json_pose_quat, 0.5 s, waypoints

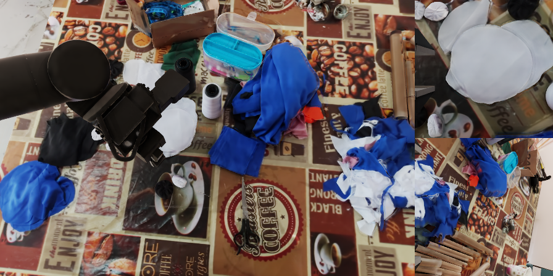R 252 -436 216, 73 31 -61, 38 -93 -1, 107. L 366 125 43, 0 0 -100, -62 -78 0, 39. Camera 153 3 711, 35 -1 -94, -1 -100 0
{"right": {"position": [0.252, -0.436, 0.216], "rotation": [0.090, -0.880, -0.170, -0.435], "gripper": 0.107}, "left": {"position": [0.366, 0.125, 0.043], "rotation": [0.001, -0.944, 0.330, 0.001], "gripper": 0.039}}

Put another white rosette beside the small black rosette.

{"left": {"position": [0.422, 0.197, 0.036], "rotation": [0.000, -0.939, 0.344, -0.005], "gripper": 0.038}}
